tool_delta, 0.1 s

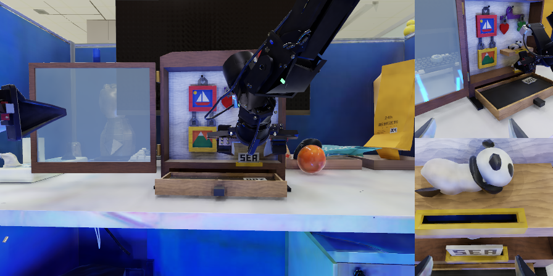R 90 51 569, 7 51 86, 100 0 -8, 63. L -223 -23 372, 58 -6 81, 81 -1 -59, 55. Camera 124, 0 3 100, 100 0 0

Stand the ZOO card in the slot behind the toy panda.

R498501473500495500501 L500500500500500500501
